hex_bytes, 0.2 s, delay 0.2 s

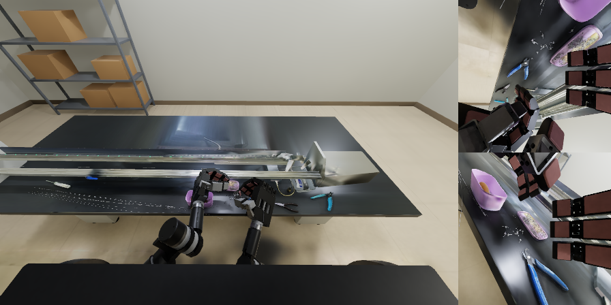R 60 658 411, -55 -38 74, 52 54 66, 34, tips -23 93 158, -33 126 155, -38 146 130, -36 166 105. L -11 635 431, 68 -41 61, 6 -79 -61, 58, tips -23 -99 156, -24 -156 169, -29 -179 145, -28 -197 117. Base. Camera 801, 0 70 71, 100 0 0

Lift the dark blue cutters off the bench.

7AD8E36FB88B55D6A88A77F57FC80D83587786B83488386E835884867800800800800800800898800800800800800800800800800800800800800800800
